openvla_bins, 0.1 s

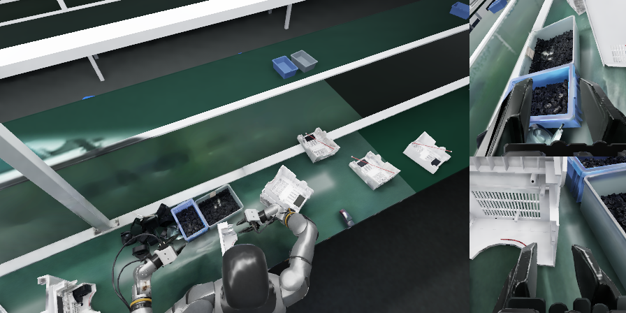R 22 301 1105, -83 48 30, -26 -79 56, 29. L -203 317 992, 63 -44 64, 57 82 2, 37. Camera 1154, -2 -57 -82

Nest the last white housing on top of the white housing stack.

128 128 128 128 128 128 94 119 135 131 111 132 110 120
